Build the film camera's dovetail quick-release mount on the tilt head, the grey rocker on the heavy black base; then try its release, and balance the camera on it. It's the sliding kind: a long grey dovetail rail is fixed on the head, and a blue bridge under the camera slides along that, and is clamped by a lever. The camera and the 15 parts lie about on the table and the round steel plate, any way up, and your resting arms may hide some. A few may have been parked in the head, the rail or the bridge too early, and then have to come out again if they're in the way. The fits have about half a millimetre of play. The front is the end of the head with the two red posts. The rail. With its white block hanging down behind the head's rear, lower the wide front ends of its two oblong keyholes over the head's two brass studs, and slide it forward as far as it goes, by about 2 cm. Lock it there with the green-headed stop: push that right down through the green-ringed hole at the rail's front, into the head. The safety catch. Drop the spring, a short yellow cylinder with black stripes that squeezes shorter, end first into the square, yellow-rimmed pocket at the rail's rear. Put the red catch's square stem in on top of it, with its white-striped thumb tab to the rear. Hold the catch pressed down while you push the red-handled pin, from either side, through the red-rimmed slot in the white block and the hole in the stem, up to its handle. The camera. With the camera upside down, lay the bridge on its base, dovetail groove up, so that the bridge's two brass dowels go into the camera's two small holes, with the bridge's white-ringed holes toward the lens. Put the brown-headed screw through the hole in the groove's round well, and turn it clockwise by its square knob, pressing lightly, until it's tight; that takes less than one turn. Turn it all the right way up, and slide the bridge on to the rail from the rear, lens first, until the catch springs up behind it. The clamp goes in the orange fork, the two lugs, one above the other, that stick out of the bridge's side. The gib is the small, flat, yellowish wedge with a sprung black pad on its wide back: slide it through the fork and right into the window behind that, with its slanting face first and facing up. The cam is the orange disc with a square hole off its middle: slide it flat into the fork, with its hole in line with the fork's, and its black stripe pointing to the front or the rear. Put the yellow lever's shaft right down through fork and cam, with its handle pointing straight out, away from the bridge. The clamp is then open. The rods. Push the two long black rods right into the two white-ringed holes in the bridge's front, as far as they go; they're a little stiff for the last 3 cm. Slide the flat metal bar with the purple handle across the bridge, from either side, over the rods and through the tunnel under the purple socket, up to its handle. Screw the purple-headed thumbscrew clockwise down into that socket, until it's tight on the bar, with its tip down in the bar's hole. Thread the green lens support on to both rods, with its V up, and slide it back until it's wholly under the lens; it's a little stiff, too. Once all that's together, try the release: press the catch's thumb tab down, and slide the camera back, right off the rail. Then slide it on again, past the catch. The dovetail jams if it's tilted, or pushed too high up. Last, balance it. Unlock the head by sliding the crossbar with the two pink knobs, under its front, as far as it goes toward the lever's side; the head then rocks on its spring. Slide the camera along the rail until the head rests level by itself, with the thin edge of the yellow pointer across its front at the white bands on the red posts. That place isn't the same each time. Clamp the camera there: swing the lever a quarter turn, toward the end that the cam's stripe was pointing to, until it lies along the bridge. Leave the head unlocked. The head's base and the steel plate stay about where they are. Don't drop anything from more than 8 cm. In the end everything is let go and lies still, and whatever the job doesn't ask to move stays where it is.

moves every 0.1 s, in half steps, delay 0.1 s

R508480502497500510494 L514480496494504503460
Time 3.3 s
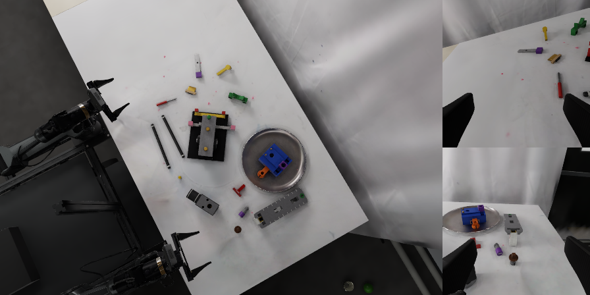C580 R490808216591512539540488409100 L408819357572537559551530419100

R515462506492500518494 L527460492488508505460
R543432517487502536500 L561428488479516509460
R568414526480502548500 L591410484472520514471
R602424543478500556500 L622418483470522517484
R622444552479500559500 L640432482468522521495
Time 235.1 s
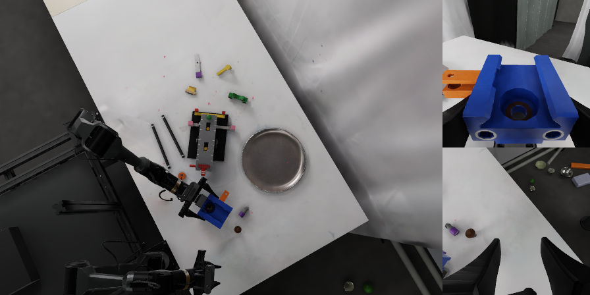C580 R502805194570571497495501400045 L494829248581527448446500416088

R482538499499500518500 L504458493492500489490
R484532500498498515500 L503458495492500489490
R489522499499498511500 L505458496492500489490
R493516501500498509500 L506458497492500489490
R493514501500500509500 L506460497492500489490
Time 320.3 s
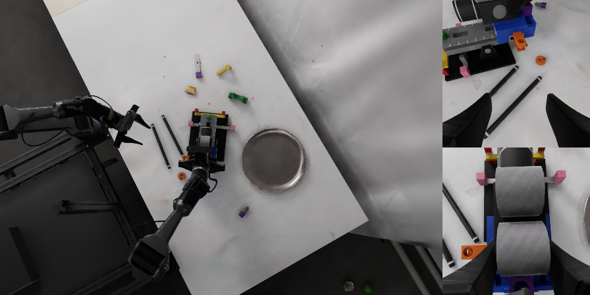C580 R488826297505584554600500491048 L433819314570564469459500409060

R502492517
R502492517
R502492517
R503492515
R503492515
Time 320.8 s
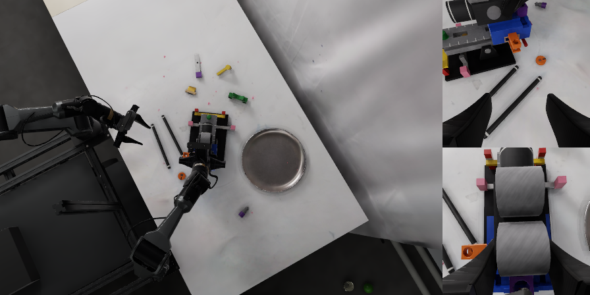C580 R488826300505584554600500491048 L433819314570564469459500409060

R502492517
R503492515
R503492515
R502492517
R503490515504500497490
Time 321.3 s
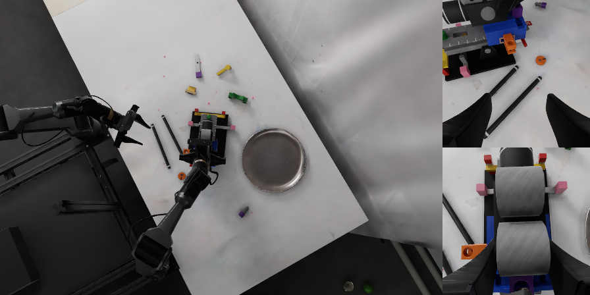C580 R488826303505584554600500491048 L433819314570564469459500409060

R503490515
R502490517
R502490517
R502490513
R503490506
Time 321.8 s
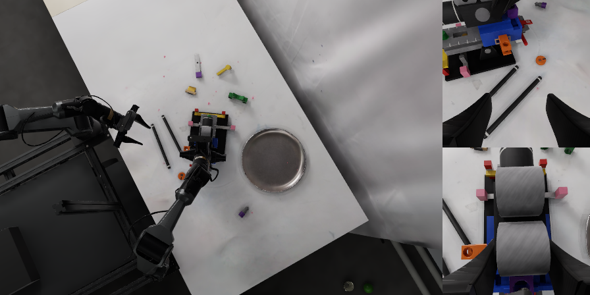C580 R489826306505584554600500491048 L433819314570564469459500409060

R503490504
R501490503
R501490503
R501490503
R501490503
R501490503
R501490503
R501492503
R499504497498500499490 L504504505495494509500
R495516493495498502490 L509506509490488517500
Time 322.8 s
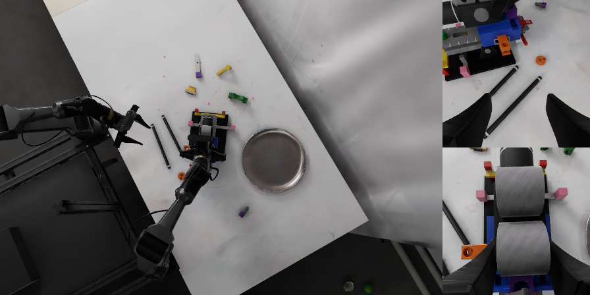C580 R489826306505584554600499491048 L433819314570565469459500409060

R493526487492498502490 L518512521483474534508
R491538483488498505490 L525518532479462546508
R491536483488498505530 L531524543480450553500
R493534484489498503530 L534528551482444557500
R492516473489498503521 L539532561486436554500
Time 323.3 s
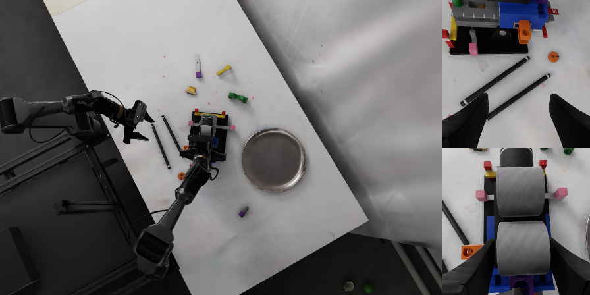C580 R489826306505584554600499491065 L438822320557578476484482403067

R493496459488498505500 L541534566491432550500
R491474447490498506500 L545534571498428545500
R489460437487498507500 L548534575504426539500
R496456434490502506500 L555534578509424530500
R501458432491506504500 L559534583511422525500
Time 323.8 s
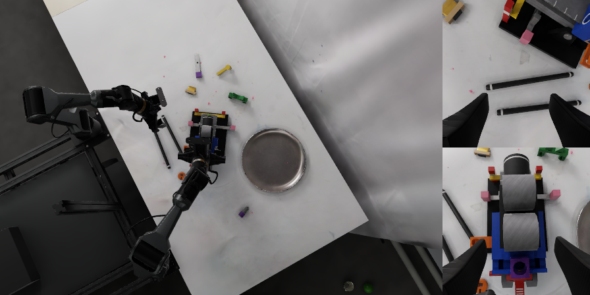C580 R488816302506583555600499491077 L448829335535594496538482409067

R516468413494518503500 L565534584516420516500
R529478395494528503500 L569534586522420510500
R535494364494542503500 L573536586525420500500
R535506343493550505500 L576538586529422493500
R526520329494554506500 L565542577525432491500
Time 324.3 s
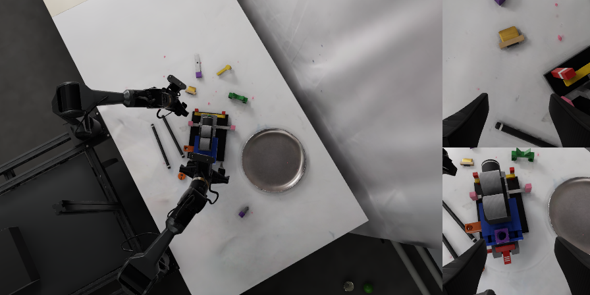C580 R494802285519580557596497473077 L462837353521595525581498442067

R522526329495556504500 L551546569524440490500
R510540329498558503500 L533550555516464495500
R500550331498560503500 L520552543509480496500
R490562337500560504500 L511534525505494498500
R483568344500558504500 L508514514
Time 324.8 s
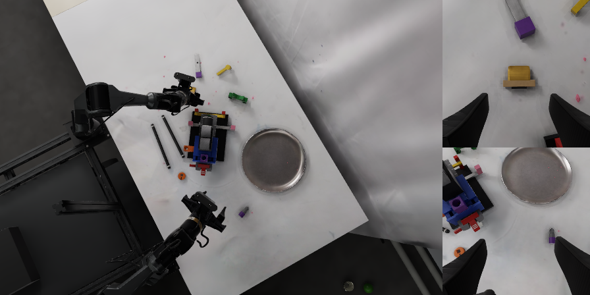C580 R498802251543576549577497436077 L470848364513590542595501469067

R481570370499550506500 L506502506
R477568393499542506500 L505500503
R482556433496526507500 L503500502
R488546464493512508500 L503500504
R492538482492504510500 L503500504
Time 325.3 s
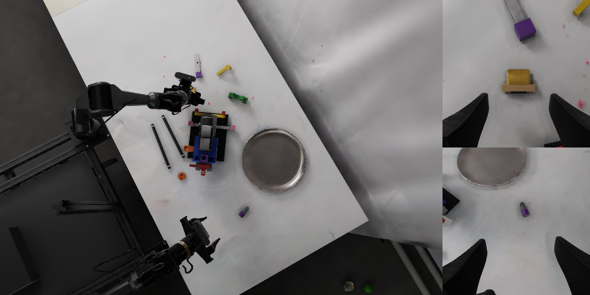C580 R496807231557573538555500416077 L470849365514590542595500469067

R492536486492502510500 L503500502
R492536486491500509500 L503500502
R491536488490500510500 L503500504
R491536488491500511500 L503500504
R491536488491500511500 L503500502
R491536488490500510500 L503500504
R488536489491500511500 L503500504
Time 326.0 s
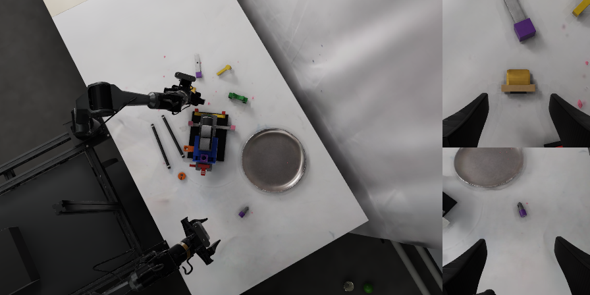C580 R496807230558573537554500416077 L470849365514590542595500469067

R488536489491500511500 L503500502
R490536490491500511500 L503500502
R489536491491500511500 L503500504
R487536490491500511500 L503500504
R488536489491500511500 L503500502
R490536490491500511500 L503500502
R490536490490500510500 L503500504
R488536489491500511500 L503500504
R488536489491500511500 L503500502
R490536490491498511500 L503500502
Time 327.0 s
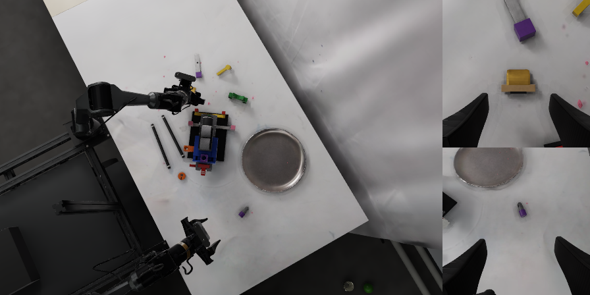C580 R496807230558573537553500416077 L470849365514590542595500469067

R490536490491498511500 L503500502
R487536490490498510500 L503500502
R487536490491500511500 L503500502
R487536490491500511500
R490536490491500511500
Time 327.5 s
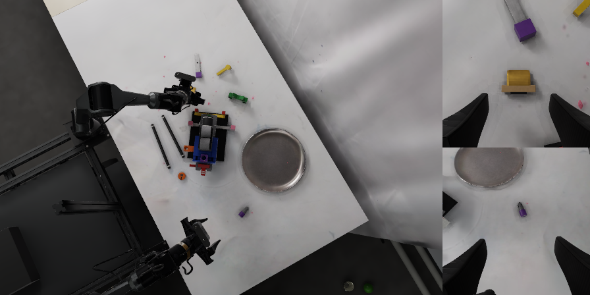C580 R496807230558573537554500416077 L470849365514589543595500469067

R490536490491500511500
R488536489490500510500
R488536489491500511500
R490536490491500511500
R490536490491500511500 L502512505
R488536489490500510500 L504520509
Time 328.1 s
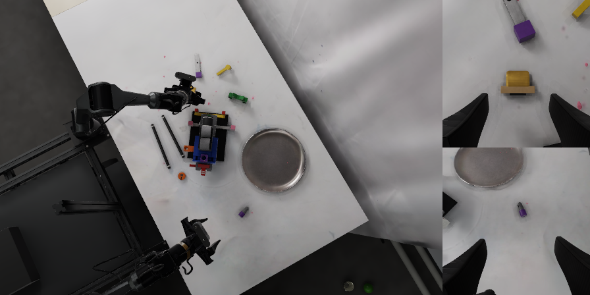C580 R496807230558573537554500416077 L471849365514589543595500469067

R488536489490500510500 L505524512
R490536490491500511500 L503516511
R490536490491500511500 L503514511
R487536490491498511500 L501512510
R487536490491498511500 L501514510
